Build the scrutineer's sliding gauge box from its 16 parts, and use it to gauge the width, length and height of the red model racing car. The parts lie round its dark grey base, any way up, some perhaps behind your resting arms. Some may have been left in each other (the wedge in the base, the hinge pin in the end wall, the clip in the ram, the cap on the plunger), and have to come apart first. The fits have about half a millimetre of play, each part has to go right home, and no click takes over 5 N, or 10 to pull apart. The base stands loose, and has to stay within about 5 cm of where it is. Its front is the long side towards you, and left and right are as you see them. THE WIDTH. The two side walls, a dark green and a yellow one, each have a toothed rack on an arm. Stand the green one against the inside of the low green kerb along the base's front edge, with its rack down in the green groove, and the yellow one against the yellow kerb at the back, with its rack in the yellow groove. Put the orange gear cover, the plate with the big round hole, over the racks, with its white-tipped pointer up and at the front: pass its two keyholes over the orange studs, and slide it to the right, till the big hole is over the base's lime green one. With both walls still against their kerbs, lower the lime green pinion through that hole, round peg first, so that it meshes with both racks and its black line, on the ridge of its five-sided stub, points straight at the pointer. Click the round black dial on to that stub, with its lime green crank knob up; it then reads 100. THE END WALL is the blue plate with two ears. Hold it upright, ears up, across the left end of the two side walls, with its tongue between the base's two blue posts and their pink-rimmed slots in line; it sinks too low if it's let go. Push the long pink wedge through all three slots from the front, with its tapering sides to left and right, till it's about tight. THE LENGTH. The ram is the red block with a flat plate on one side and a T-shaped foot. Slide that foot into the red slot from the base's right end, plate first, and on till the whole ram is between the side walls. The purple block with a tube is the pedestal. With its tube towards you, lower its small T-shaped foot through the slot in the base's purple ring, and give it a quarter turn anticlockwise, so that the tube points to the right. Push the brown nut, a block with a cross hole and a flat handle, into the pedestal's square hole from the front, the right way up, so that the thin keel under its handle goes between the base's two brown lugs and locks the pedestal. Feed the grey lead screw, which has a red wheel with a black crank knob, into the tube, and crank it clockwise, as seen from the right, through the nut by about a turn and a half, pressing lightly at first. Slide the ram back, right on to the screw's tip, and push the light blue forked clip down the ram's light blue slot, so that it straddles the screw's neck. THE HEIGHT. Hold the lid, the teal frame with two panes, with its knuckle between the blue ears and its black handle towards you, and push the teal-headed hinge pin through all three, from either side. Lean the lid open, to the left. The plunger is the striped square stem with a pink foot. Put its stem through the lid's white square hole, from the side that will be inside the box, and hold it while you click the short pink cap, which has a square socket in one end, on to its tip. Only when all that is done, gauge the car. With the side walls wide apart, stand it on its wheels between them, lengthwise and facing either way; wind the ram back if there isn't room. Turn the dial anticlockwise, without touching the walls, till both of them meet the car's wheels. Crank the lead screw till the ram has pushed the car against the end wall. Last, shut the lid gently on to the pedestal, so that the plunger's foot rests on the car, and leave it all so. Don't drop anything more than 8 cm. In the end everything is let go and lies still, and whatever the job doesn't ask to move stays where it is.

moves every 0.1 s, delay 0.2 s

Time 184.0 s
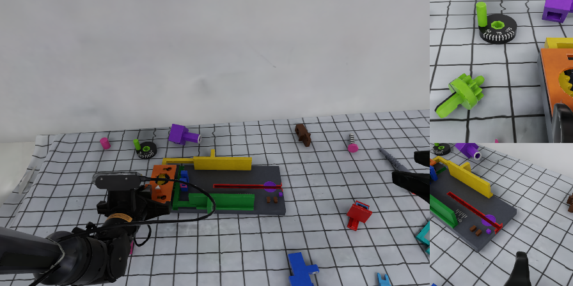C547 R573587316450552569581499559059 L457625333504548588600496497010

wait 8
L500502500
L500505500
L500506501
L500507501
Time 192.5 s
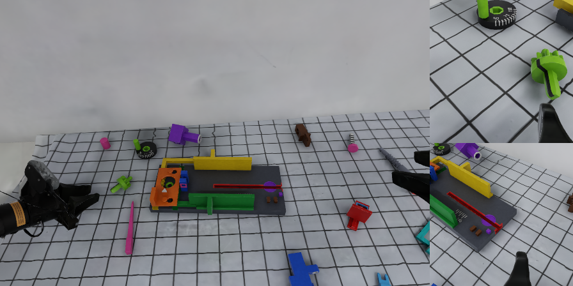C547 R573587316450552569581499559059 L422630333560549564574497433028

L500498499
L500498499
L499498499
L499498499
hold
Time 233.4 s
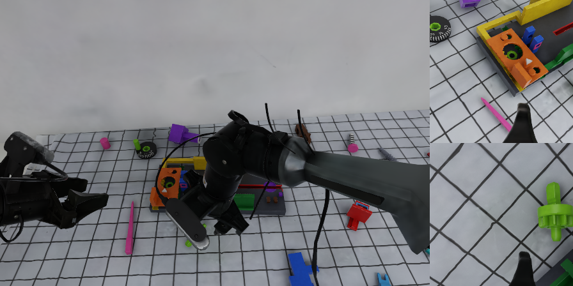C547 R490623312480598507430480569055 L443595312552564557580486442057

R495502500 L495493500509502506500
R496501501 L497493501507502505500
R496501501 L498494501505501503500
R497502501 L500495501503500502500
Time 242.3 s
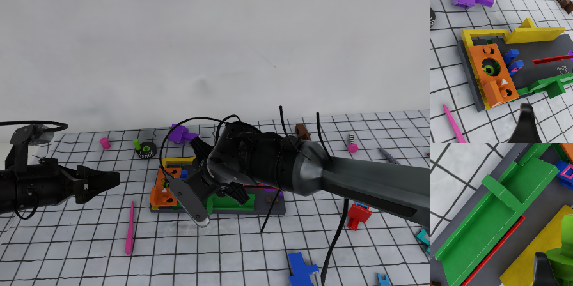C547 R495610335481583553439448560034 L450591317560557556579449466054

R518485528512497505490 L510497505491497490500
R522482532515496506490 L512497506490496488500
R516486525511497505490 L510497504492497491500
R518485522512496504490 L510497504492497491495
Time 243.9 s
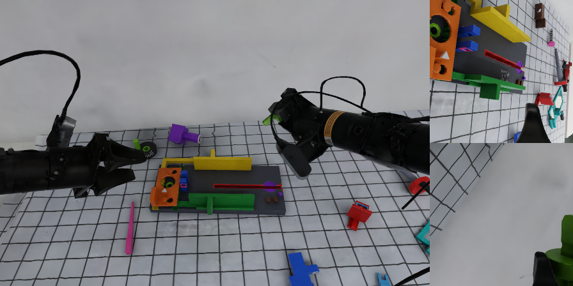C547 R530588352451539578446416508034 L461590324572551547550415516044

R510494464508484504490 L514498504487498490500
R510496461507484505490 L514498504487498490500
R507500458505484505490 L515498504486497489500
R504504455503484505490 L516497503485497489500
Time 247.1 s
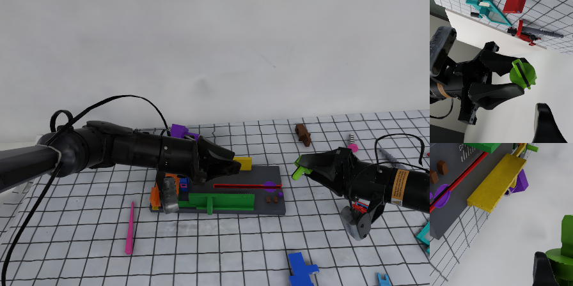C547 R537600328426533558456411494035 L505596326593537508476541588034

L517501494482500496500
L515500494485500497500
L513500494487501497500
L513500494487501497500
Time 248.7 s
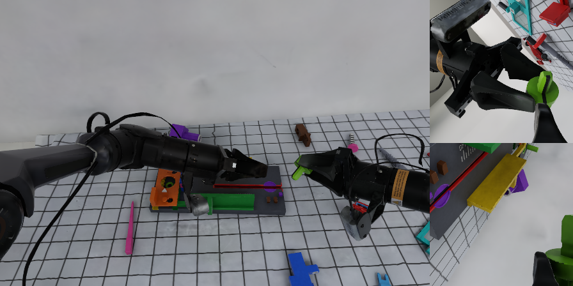C547 R537600328426533558456411494035 L515598323594533498476574563034

hold
hold
hold
hold
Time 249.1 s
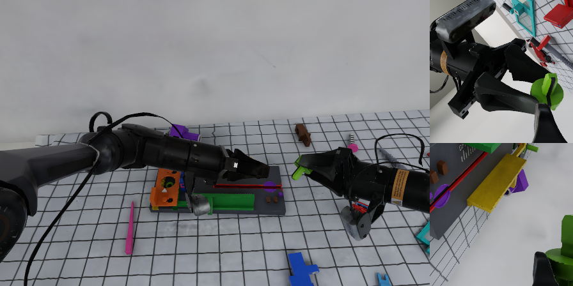C547 R537600328426533558456411494035 L515598323595532497477575562034

L503502500
L507503501
L516506501
L523508503
L519507504
L517507505
L515506506501498501500
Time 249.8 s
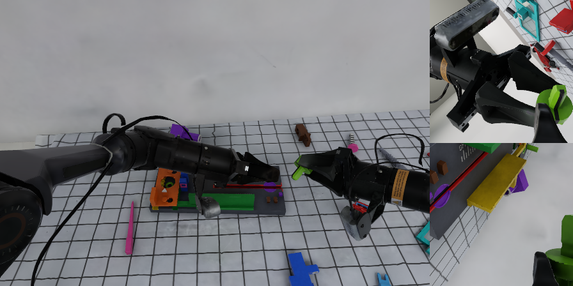C547 R537600328426533558456411494035 L522600321594532494478575562034

L515506506
L513506505
L508504505
L507503505
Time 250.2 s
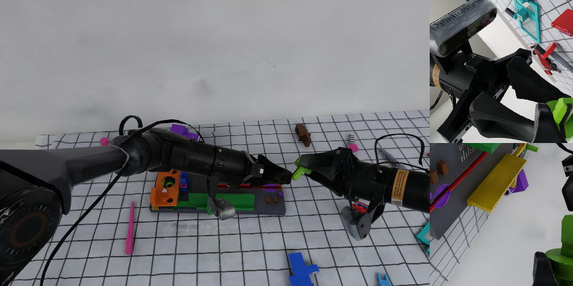C547 R537600328426533558456411494035 L527602322594533494478575562034

L506503505
L508503505
L508504505
L506503505
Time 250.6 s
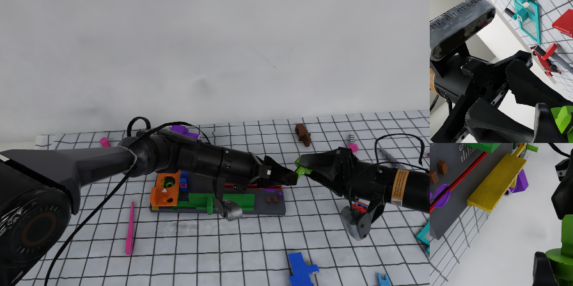C547 R537600328426533558456411494035 L529603322594533494478575562034

L504502505
L503502505
L502501505
L501501504
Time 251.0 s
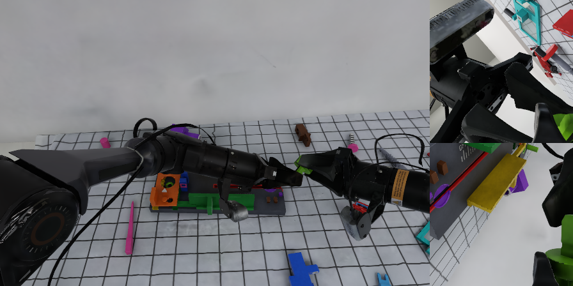C547 R537600328426533558456411494035 L531604322594533494478575562034

L500501504
L500501504
L500501504501499501467
L500500503501499501467
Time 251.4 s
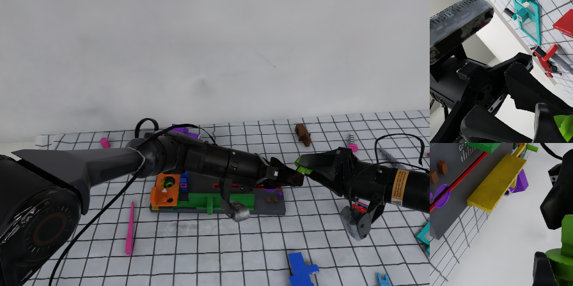C547 R537600328426533558456411494035 L531604322594533495477575562026

L500500502501500501482
L500500501501500500491
L500500501501500500491
L500500501501500500491
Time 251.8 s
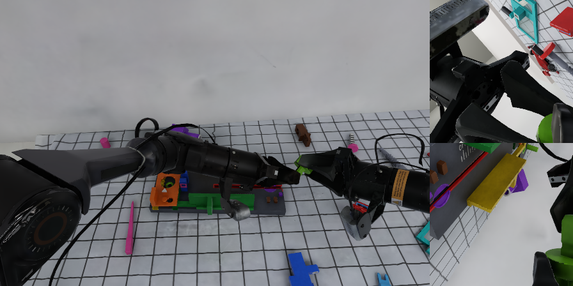C547 R537600328426533558456411494035 L531604323594533496476575562010

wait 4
R500501501500500500514
R500500500501500500513
R500500500501500500511
hold
L500500498
L500500498
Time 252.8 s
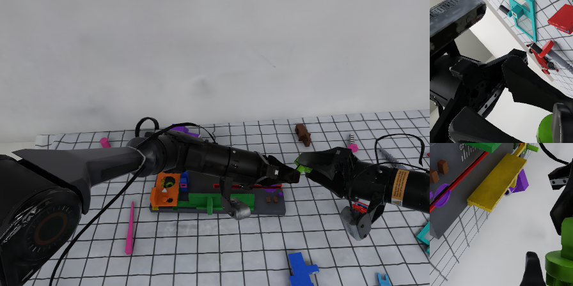C547 R537600328426533558455411493046 L531604324594534496476573563010

R502499499
R504498497
R510495492
R515493489
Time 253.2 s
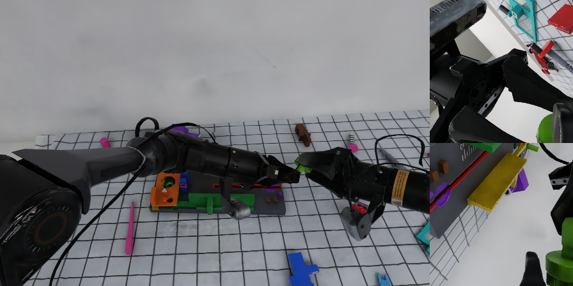C547 R538600328426533558455411494046 L531604324594534496476573563010

R512494490
R510495490
R509496490
R510496491
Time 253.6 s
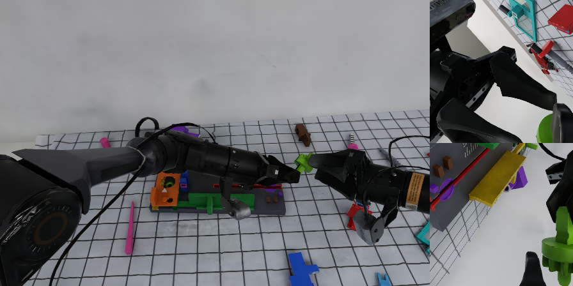C547 R542598325426532559456411493046 L531604324594534496476574563010

R509496492
R508496492
R505497494
R505497494
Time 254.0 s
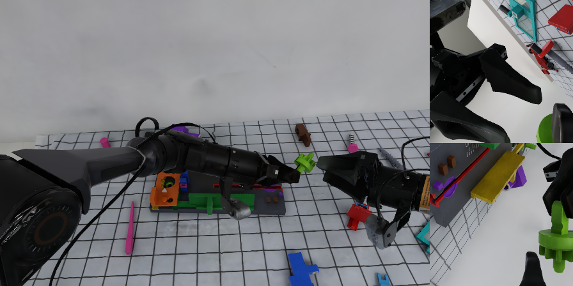C547 R545596323426532559456411493046 L531604323594534496476574563010

R506497494
R506498494
R504499495
R502499497
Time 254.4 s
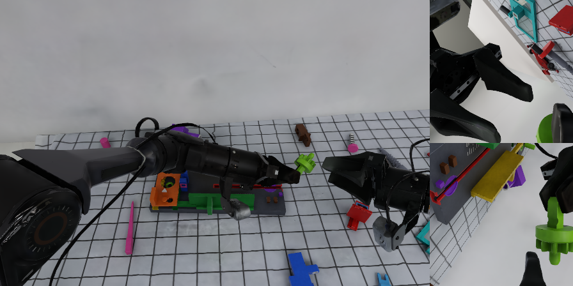C547 R546596321426532559456411493046 L531604323594534496476574563010

R501499498
hold
hold
hold
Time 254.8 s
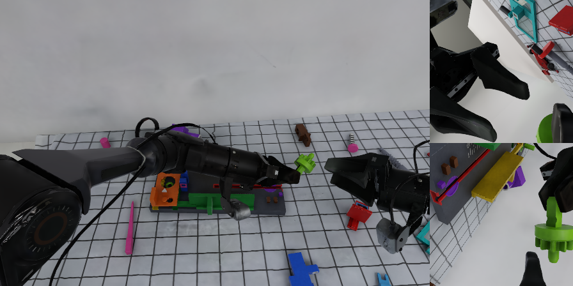C547 R547596321426532559456410493046 L531604323594534496476574563010

hold
hold
hold
R505499505500503500500 L498501501503500502491
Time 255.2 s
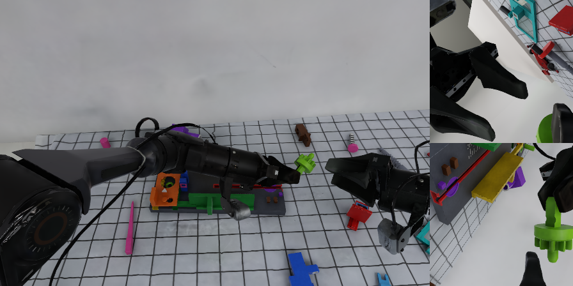C547 R547595321426532558456410493046 L531604323594534496476574563011

R509497510501506500500 L496502502506500503491
R520494520502513500500 L493504503513500506491
R529492529503520499500 L490505506519500508491
R526493526503518499500 L491503506517500507491
R530492526503519499500 L490503507519500508491
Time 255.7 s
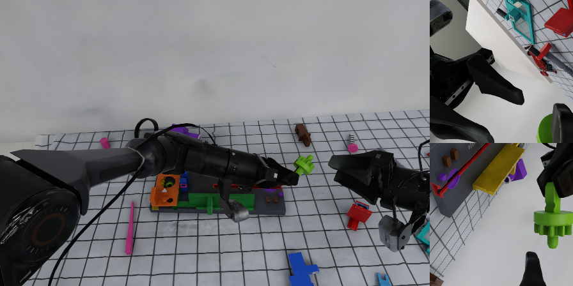C547 R550595324431531565456410497046 L530605323593537498474568569011

R535491527503520499500 L488504508520500509491
R531492523503517499500 L489503507518500508491
R534493522502519499500 L488503508519500509491
R539492522502521499500 L486503509521500510491
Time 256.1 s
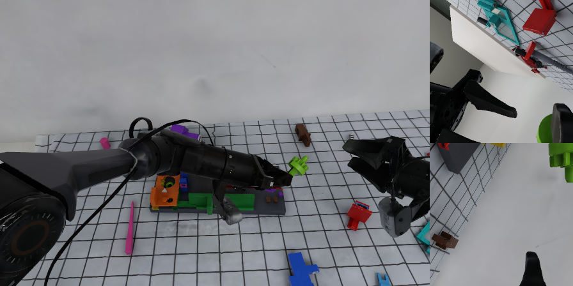C547 R559593331444530578456410504046 L527607325590544504471553580011

R533493519501518499500 L489502508518500508491
R537494517501519500505 L487501508519501509491
R541494516500521500505 L486501509521502510491
R535495513500518500500 L488501508518501509491
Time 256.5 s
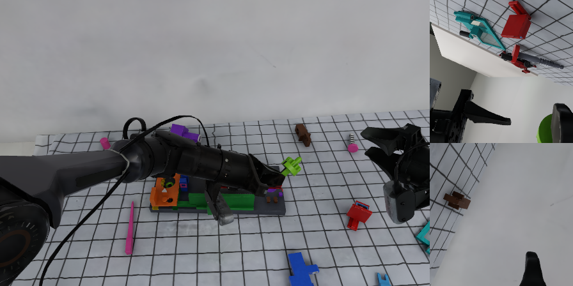C547 R569591336459529587458410511048 L524608326586549511468537587011

R538496511499519500500 L486500509519502510491
R542497509498521501500 L484500510521502511491
R534497507499517501500 L487499508517501509490
R537498505498518502500 L485499510519502510490
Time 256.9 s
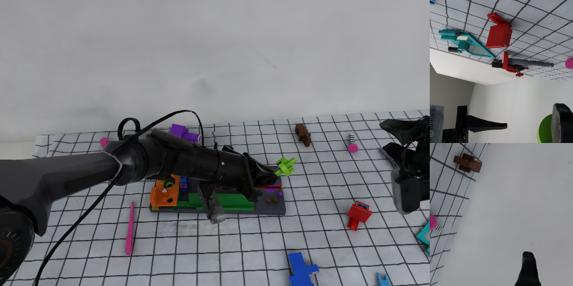C547 R580591339477530593463409520050 L520608328582554518468518593011

R541499503497520503500 L483498511521502512490
R547501499495524504500 L480498512525503514490
R548503496494525505500 L478497512526503515490
R546506492493525507500 L477496513526503516490
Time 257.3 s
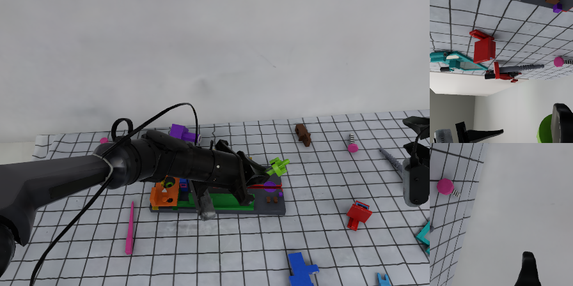C547 R592591340496533594472409530050 L516608330577558526470498595011

R544508489492524508500 L477495513526504516490
R539510486491523510505 L477493513526504517490
R536511483491522510505 L477492513526504517490
R530513481491520512500 L476492513525504517490
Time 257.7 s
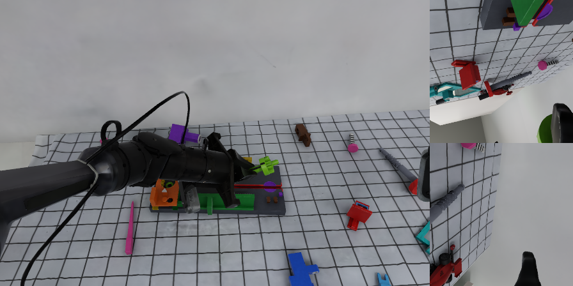C547 R607595336519542589492411544054 L509607332569562538479468592011

R526514479491520513500 L475491513525504517490
R519516478490518516500 L475490513525504518490
R515516477490518517500 L474489513525503519490
R508517477491516519500 L474487513524503519490
